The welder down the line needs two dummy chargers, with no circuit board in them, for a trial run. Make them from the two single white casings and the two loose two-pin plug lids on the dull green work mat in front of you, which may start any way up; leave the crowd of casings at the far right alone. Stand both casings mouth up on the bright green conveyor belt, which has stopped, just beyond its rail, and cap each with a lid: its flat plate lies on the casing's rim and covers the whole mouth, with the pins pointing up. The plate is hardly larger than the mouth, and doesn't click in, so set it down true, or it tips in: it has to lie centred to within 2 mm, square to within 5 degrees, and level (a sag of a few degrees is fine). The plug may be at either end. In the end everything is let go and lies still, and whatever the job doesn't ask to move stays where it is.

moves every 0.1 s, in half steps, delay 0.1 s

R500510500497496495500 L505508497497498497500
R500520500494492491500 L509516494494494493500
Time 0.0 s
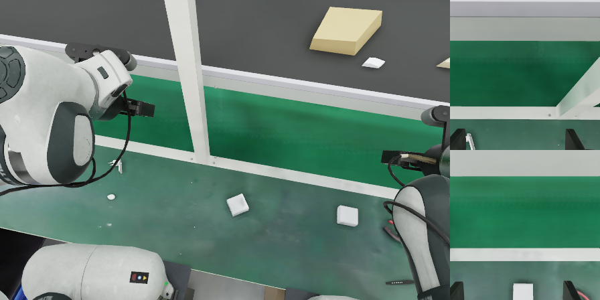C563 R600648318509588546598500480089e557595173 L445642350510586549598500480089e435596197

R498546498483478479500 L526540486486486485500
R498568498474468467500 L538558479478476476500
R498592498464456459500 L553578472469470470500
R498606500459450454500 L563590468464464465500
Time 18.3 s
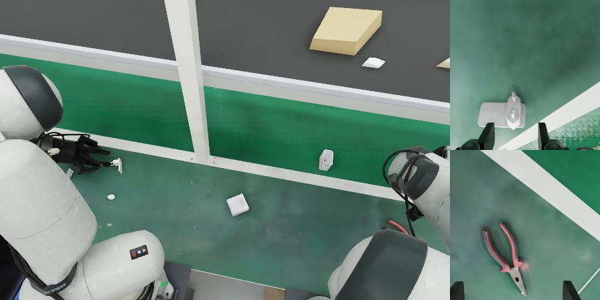C563 R638698304519598496589484542088e550570241 L400729358570569516477501597044e413587306

L515542495501504504500
L505530495503504505500
L499522494503504505500
L497518495503504505500
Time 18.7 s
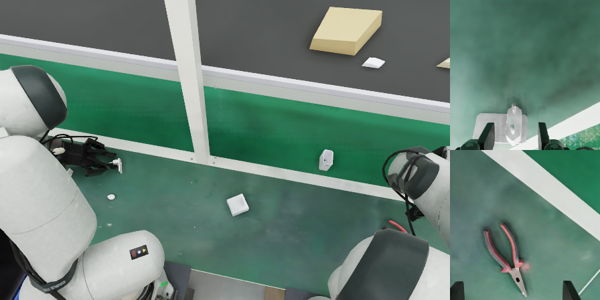C563 R638698304519598496589485542088e550570241 L403733359571569515478502597044e413589308

L497518495501504506500
L497518495501504506500
L497518495501504506500
L499516494501502506500
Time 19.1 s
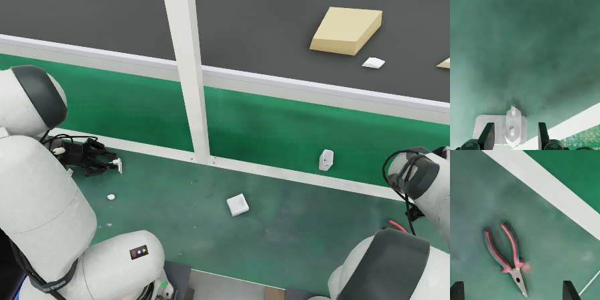C563 R638698304519598496589485542088e550570241 L403734359570569515478501598044e413589308

L501512494
L501508496
L501502496
hold
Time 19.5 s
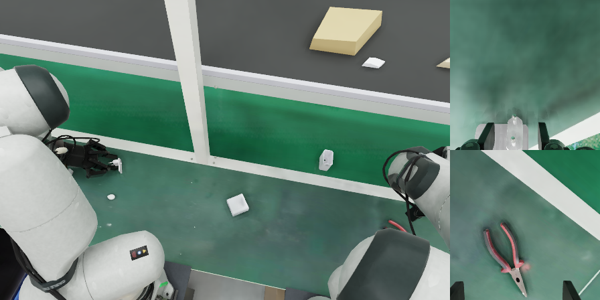C563 R638698304519598496589485542088e550570241 L403736358569571515479500598044e413590309

L498496498
L498496498
L498496500
hold
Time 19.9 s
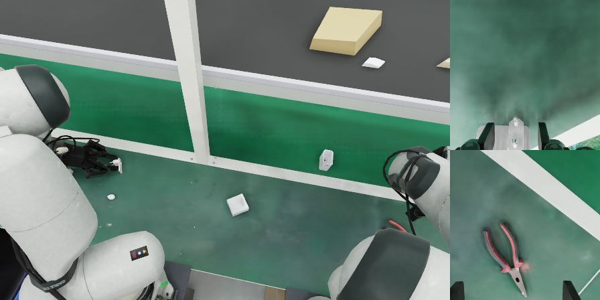C563 R638698304519598496589485542088e550570241 L403736358569571515479500598044e413590309

L502496500
L502496502
L502496500500500498460
L502496500500500498460
L502496500500500498460
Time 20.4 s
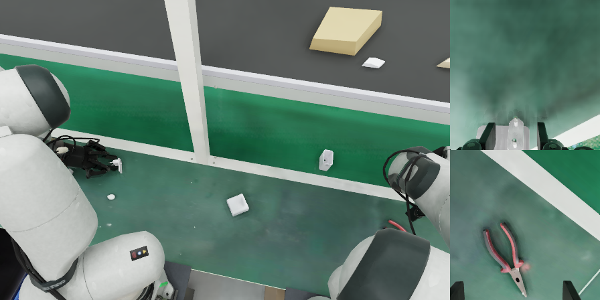C563 R638698304519598496589485542088e550570241 L403736358569571515479500598037e413590309

L502496500500500498469
L502496500500500498478
L502496500500500498486
L502496500500500498486
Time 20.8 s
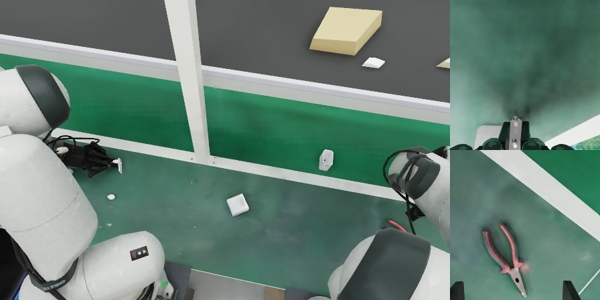C563 R638698304519598496589485542088e550569241 L403736358569571515479500598014e413590309

L502496500500500498486
hold
hold
hold
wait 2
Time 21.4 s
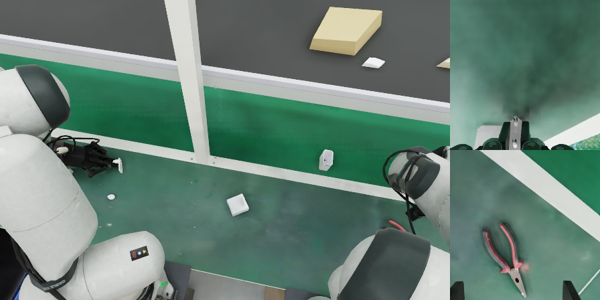C563 R638698304519598496589485542088e550569241 L403735358569570515479500598014e413590309

L498490500
L498482500
L504460499502504502490
L510442498503506503490
L537432492512520508490
L564426486519532510490
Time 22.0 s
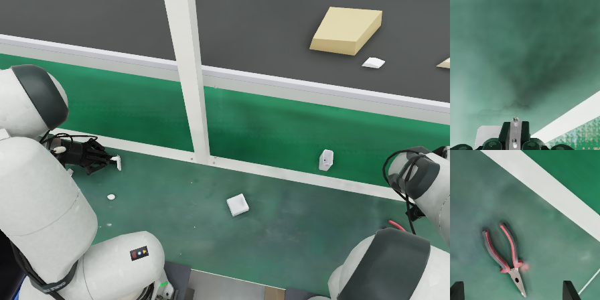C563 R638698304519598496589485542088e550569241 L403731359570570516481497598014e415587306

L600434478532548514490
L623446475541558518490
L636462468549564520490
L639472463554566521490
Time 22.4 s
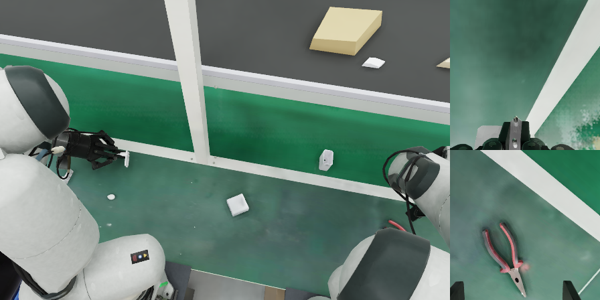C563 R638698304519598496589485542088e550569241 L417720358570570511502482598014e422579297

L638480459558566520490
L634484458561562517490
L634490458565558514490
L636494458567556514490
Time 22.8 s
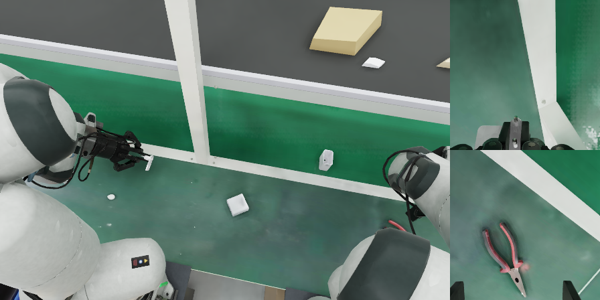C563 R638698304519598496589485542088e550569241 L439717353569572508535457583014e429573287

L635500454569556514490
L635504454570554513490
L635510452570552513490
L633514452572550513490
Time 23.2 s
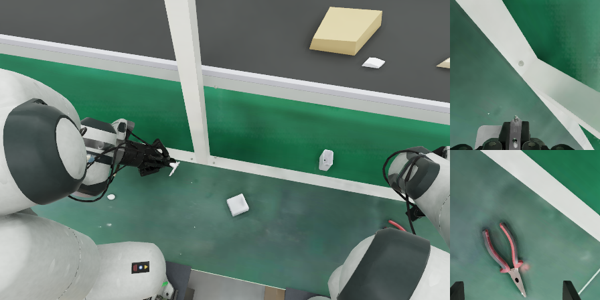C563 R638698304519598496589485542088e550569241 L461716348571569513555434551014e436570279

L633520452573550515490
L633522452573550515490
L634526456571550517490
L633528461572550519490
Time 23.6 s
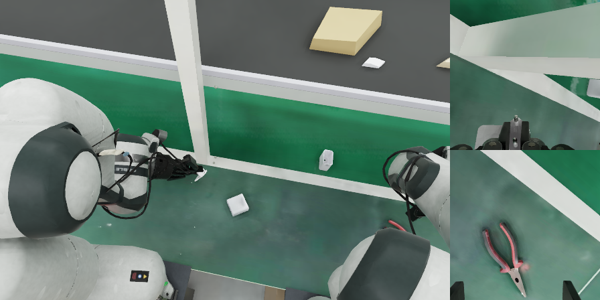C563 R638698304519598496589485542088e550569241 L483717342574564521564424509014e441569276

L636530466570550521490
L639536470568550522490
L642540477565552525490
L645542489563554525490
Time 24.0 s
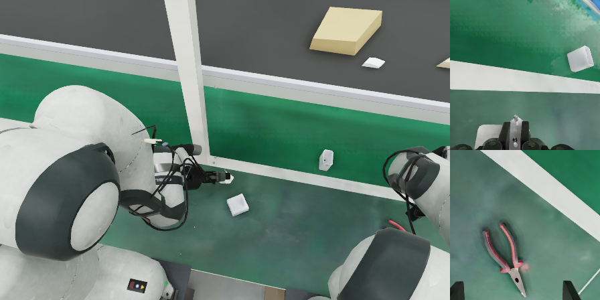C563 R638698304519598496589485542088e550569241 L505717337576559527565433465014e447570277

L650542504559556528490
L654542513555558529490
L659538524552560530490
L661536532548564530490
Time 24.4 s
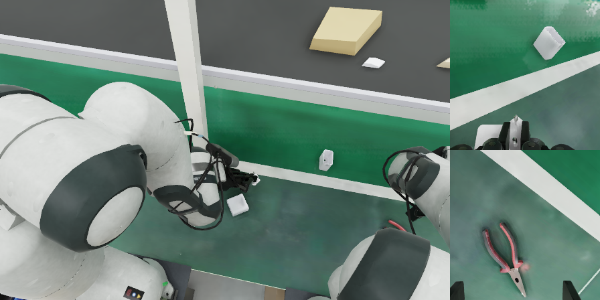C563 R638698304519598496589485542088e550569241 L527718337578558525555457428014e455572283

L655532546543566529490
L651530553537568531490
L634530559530564526490
L620528562526558523490
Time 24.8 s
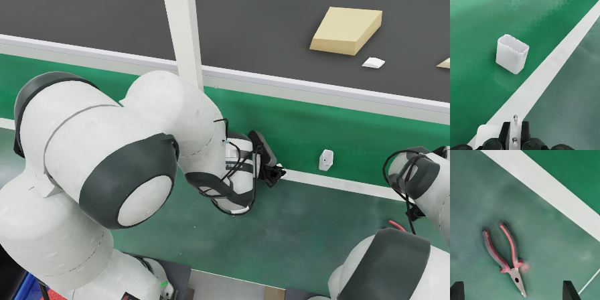C563 R638698304519598496589485542088e550569241 L549717342578562513530482406014e462577290

L603528557518550518490
L590526554514542517490
L581524550509536514490
L576522547509534512490
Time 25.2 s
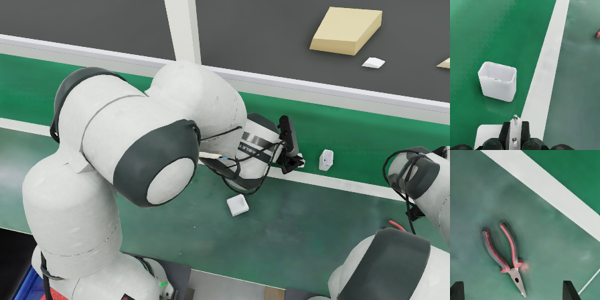C563 R638698304519598496589485542088e550569241 L564716350575566498502495400014e468583298

L567520545506530509490
L562520542506526507490
L550520532501518504490
L540522524500514502490
